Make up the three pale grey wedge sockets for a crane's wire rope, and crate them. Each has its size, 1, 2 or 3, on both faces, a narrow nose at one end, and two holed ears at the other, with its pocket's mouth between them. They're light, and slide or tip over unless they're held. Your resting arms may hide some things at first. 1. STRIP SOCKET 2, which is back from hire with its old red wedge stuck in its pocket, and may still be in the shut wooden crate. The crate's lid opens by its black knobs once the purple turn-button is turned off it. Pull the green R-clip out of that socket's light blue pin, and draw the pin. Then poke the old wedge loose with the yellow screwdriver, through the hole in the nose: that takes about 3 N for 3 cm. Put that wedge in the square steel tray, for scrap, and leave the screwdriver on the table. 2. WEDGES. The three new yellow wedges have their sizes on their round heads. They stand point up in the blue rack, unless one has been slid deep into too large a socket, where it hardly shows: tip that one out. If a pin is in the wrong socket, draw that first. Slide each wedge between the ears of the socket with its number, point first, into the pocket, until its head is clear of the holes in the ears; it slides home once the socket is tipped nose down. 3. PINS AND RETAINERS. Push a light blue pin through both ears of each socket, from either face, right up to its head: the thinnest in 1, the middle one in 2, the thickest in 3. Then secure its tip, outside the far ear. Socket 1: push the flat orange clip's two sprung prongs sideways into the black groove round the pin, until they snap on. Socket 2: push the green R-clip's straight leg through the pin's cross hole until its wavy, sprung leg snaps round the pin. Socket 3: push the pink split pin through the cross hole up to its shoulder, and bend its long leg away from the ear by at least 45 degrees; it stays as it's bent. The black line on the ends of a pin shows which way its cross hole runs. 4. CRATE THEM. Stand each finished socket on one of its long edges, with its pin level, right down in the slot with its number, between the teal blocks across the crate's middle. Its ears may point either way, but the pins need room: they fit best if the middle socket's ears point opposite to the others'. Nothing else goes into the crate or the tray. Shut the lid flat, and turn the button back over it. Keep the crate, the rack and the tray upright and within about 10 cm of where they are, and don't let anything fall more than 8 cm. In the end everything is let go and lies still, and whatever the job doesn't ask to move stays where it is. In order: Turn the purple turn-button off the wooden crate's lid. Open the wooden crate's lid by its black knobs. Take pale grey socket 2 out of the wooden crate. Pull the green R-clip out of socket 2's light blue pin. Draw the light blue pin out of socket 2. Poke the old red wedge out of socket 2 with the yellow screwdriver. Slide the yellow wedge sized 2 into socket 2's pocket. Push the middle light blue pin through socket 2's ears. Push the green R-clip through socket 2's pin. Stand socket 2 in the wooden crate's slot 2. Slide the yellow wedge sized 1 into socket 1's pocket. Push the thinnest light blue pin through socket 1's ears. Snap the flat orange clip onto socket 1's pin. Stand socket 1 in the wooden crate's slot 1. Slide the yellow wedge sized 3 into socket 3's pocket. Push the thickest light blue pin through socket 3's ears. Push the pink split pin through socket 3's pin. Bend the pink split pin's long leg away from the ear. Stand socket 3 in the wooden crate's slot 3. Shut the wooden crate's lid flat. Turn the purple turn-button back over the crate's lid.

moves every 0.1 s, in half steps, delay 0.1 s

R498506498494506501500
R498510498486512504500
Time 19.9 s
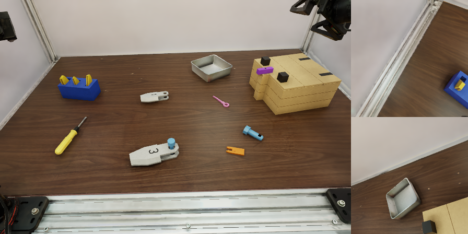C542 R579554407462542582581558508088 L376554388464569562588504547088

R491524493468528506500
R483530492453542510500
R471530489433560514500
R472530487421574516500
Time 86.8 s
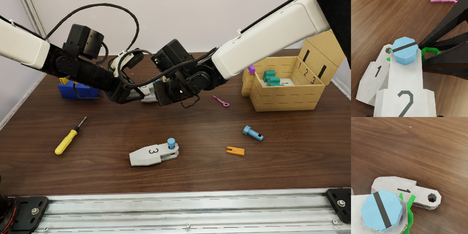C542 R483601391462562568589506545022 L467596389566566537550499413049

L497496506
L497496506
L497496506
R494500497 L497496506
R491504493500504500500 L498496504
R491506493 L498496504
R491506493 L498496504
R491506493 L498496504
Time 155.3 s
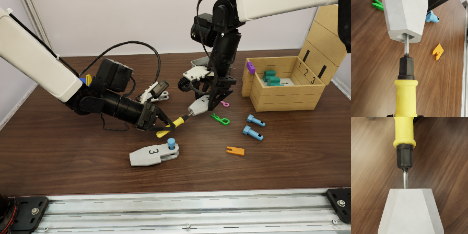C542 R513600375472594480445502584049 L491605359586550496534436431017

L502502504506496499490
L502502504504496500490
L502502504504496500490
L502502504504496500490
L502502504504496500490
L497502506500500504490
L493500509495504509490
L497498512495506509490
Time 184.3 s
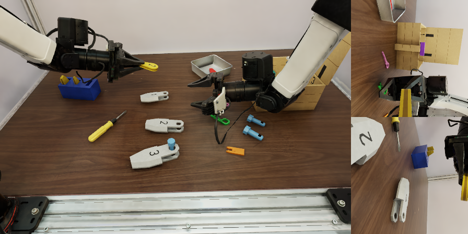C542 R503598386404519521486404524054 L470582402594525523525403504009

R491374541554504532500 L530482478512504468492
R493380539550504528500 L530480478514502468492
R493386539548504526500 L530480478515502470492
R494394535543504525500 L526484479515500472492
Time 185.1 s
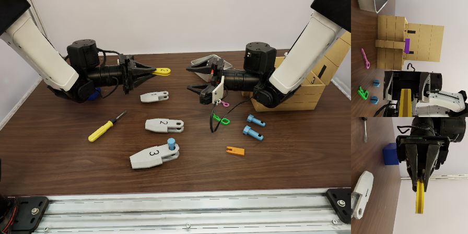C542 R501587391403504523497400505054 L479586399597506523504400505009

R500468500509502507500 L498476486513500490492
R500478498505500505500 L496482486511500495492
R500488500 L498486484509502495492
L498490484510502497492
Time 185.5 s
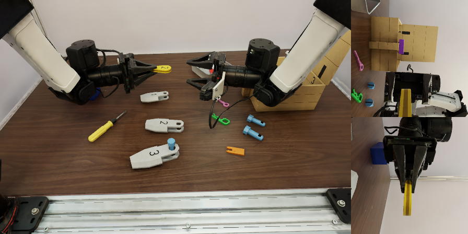C542 R501582391403499523501400499054 L480584399597502525501400504009

R500510500 L498488486510502497492
R500510500 L499488490508502497492
R500510500 L499488494508500497492
R500510500 L500490498
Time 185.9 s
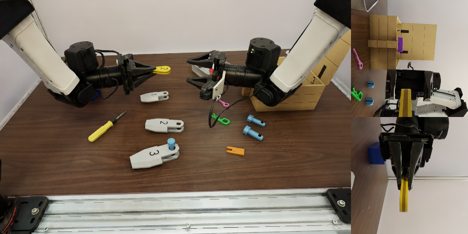C542 R501581391403498523502400498054 L479584397597501524500400502009

R500510500 L500494498
R500508500 L500496500
R500508500
R500508500
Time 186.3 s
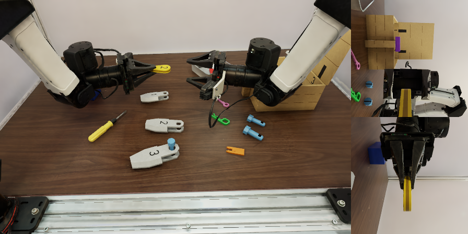C542 R501581391403498523502400498054 L479583397597499524499400500009

R500508502
R490510501
R480510502
R459510509
R439512513
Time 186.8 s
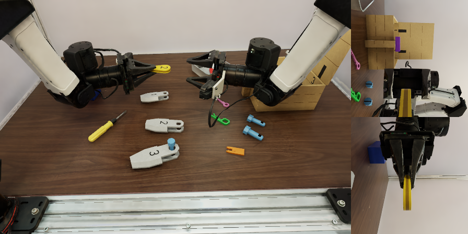C542 R501581392403498524502400499054 L479583397597499524499400500009

R425520515
R425528513493500495500
R443530513493502493500
R457526511493502493500
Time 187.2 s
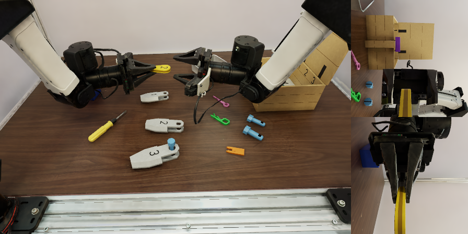C542 R491580394403496523503400498054 L479583397597499524499400499009

R473524507495502495500
R480524504495500495500
R486526500
R488524497
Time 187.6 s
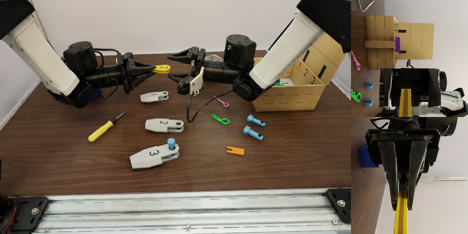C542 R488580396403498525502400499054 L479583397597499524499400499009

R489520495
R487520495
R489516495
R494510497
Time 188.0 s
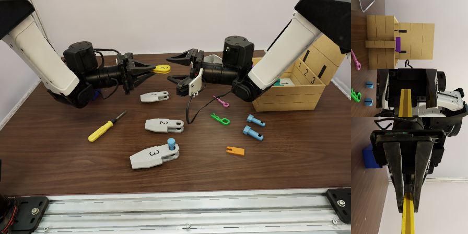C542 R487582396403499524501400501054 L479583397597500524500400500009

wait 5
R502498504
R505498505502502500500
R505498505
R505498505
R504498503
R504498503
R504498503
R504498503
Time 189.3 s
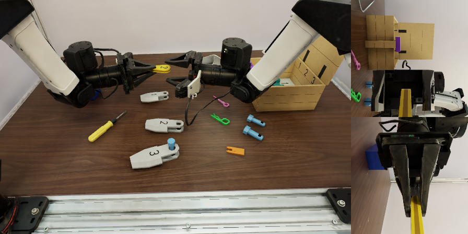C542 R486583395403500524500400501054 L479583397597499524500400499009

hold
hold
R500498500500500500460
R500498500500500500460
R500498500500500500460
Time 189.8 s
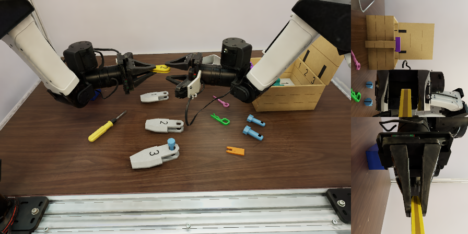C542 R486583395403500524500400501028 L479583397597500524500400500009

R500500500500500500484
R500502500500500500491 L502492500
R500502500500500500491 L502492500
R500502500500500500491 L502492500
L502492500
L500494500
L500494500
L500494500
L502494500
L502494500
L500494500
L500494500
L500494500502502498516
L500494500502502498516
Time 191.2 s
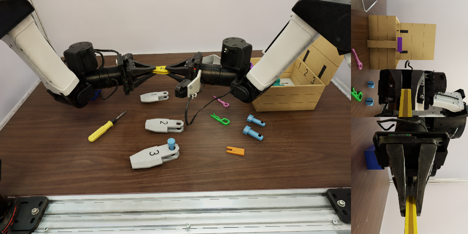C542 R486583395403500524500400500009 L479583397597500525500400500010

L500496502502500498514
L500506502
L500508502
L500508502
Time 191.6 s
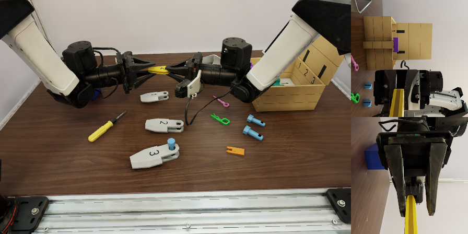C542 R486583395403500524500400500009 L479582397597498525499400498024

L494508503
L488508503
L471508497
L456508489
R504500500 L443512481505500507540
R508502499 L435514478512498513540
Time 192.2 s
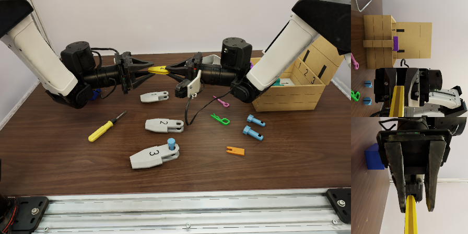C542 R486583395403500524500400500009 L477582397597498524499400498031

R526500499 L455520475527498523533
R546500500 L473530475540498533508
R560500499 L490546471550500544505
R564488494 L496562468557500554500
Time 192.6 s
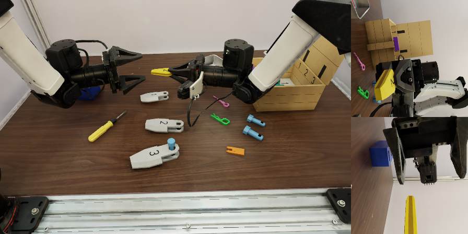C542 R489586397403503526498400503009 L471579394597500526505402481070

R541466489509496507491 L500572464562502559500
R520450483511494509491 L499580460564502563500
R506440483513492510491 L496588452564508567500
R504440485513494510491 L492592449565512571500
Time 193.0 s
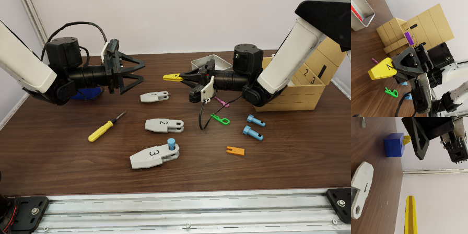C542 R496590398404506527496400506009 L471581390596512527524417450070

R502446486513494510491 L485592445563516571500
R502452484511494509491 L483592444561518569500
R503456488511494509491 L477592442554520566500
R501468492507496505491 L475592443548522563500
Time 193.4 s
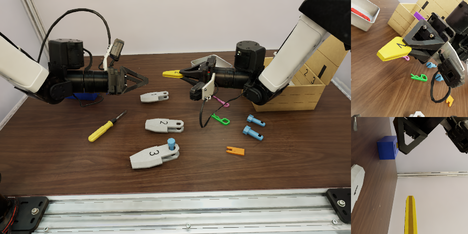C542 R496586397403502526498400503010 L472585384592527529539449423070

R502488496 L471588443543524559500
R500504498 L469584443539526558500
R500512500 L469580445535526552500
R500510502 L469574445528526549500
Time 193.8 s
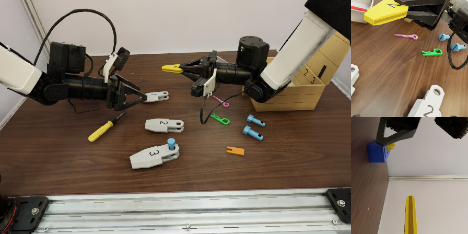C542 R496582395403499524501400499010 L470590378587539529538480410070

R500510502 L472570451519522542500
R500510504 L474566455513518537500
R500508502 L477560462503512528500
R500508502 L480556466497508523500
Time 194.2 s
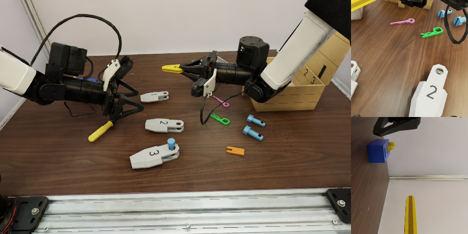C542 R496582395403499524501400499010 L469593375584547528531500405070

R500508502 L481550472490504517500
R500508500 L483544474490502513500
R500508500 L483542474488502514500
R500508500 L485540474487502512500
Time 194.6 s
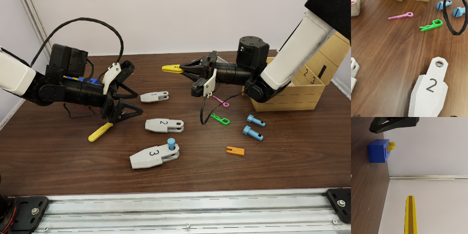C542 R496582395403499524501400500010 L468595374583549528530504405070

R500506500 L487536477489502509500
R500506500 L492524485491502507500
R500504500 L495514493495500505500
L498506496
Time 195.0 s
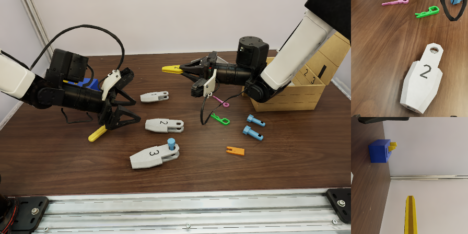C542 R496583395403500524500400500010 L467599371580554525529501404070

L500500500
L502498502
L502498502
L502496504
L502498504
L502496504
L500498504
L502498504
L502496504
L502496504
L512502501502510498500
L524508497502520498500
L548522494502542498500
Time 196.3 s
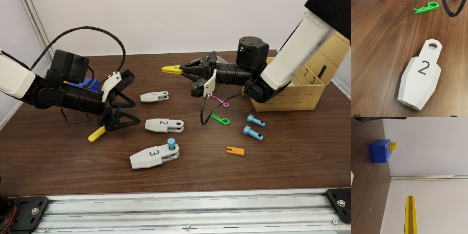C542 R496583395403500524500400500010 L467600370580556524528500404070

L572528493504562498500
L586532492503568496500
L585538484502566496500
L563538474500550496500
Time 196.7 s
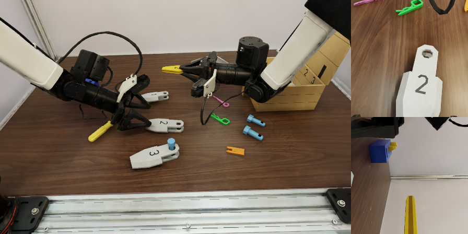C542 R496583395403500524500400500010 L477606373583556506507502400070

L543536473498536496500
L521528475496522497500
L512518482496514497500
L509508489496510497500
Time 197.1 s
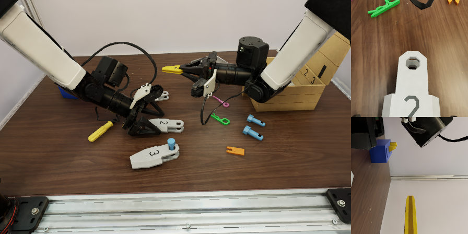C542 R496583395403500524500400500010 L483612370582556494492502400070

L509502491497508494500
L509498493497508494500
L509498493499508494500
L507496493497508494500
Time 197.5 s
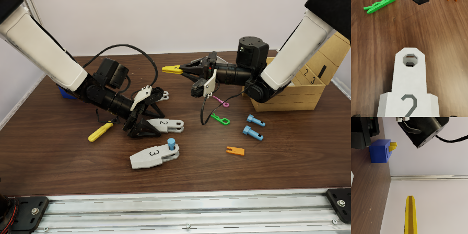C542 R496583395403500524500400500010 L483613370582556493491501400070

L507496493499508494500
L507496495500506496500
L505496495
L504498498
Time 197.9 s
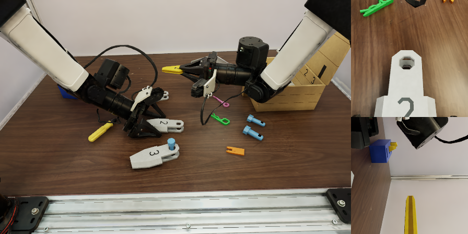C542 R496583395403500524500400500010 L484613369583555491488501401070

hold
hold
hold
hold
L498500502500500500460
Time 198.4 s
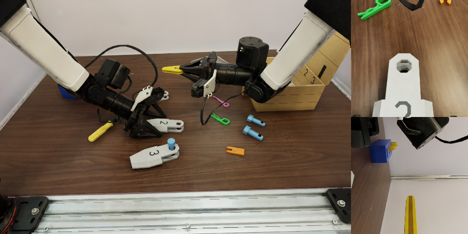C542 R496583395403500524500400500010 L485612369583554490487501401070

L498500502500500500460
L498500502500500500460
L498500502498500500460
L498500502498500500460
